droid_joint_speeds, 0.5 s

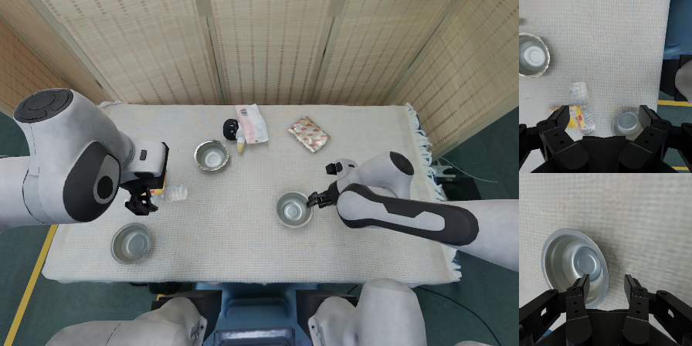R joints 81 -31 -97 -160 -18 154 -48, 358 -204 69, -4 42 -91, 8 -90 -42, 44. L joints 0 -40 1 -154 -1 113 46, 331 250 297, -1 -3 -100, -100 -1 1, 85. Camera 133 -14 863, 40 1 -92, 0 -100 -1

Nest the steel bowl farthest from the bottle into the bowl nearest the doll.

[0.24, 0.01, -0.21, 0.00, 0.00, 0.12, 0.01, 1.00, 0.00, 0.00, 0.00, 0.00, 0.00, 0.00, 0.00, 0.00]
